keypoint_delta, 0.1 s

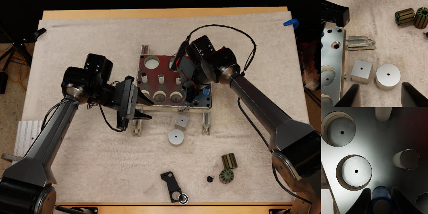R 30 890 410, -34 93 15, 39 -1 92, 18. L -82 811 308, 76 65 -9, -11 -1 -99, 34. Camera 992, -5 93 36, 100 6 0

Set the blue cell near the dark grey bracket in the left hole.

R500502499493499483508499516 L500500500500500495501500504
